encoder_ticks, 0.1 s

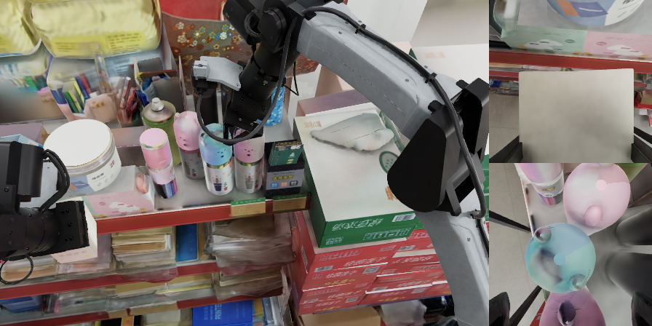R joints 32 133 139 -77 -18 -43, 404 9 186, 9 43 -90, 98 -20 0, 83. L joints -7 60 43 -44 -6 -11, 256 296 132, 48 5 -87, 9 -100 -1, 60. Camera -62 48 670, 61 -8 -79, -13 -99 0
2417,3559,3629,1169,1842,1557,83,1964,2734,2539,1543,1976,1927,60

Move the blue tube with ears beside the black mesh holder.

2445,3593,3617,1204,1858,1585,80,1964,2734,2539,1543,1976,1927,50
